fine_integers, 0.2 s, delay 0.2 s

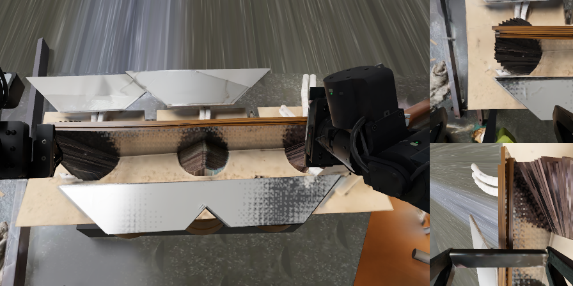R 350 -196 115, 72 0 -70, -70 -2 -72, 83. L 259 265 164, 36 1 -93, 3 -100 -1, 98. Camera 61 10 563, 48 -5 -88, -3 -100 4
34992,-19600,11537,-17683,17372,-7482,8303,25867,26451,16435,-30774,-381,-5803,9777

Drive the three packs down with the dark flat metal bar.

35020,-20004,9758,-18074,17725,-7314,4179,25876,26456,16443,-30770,-385,-5808,9798
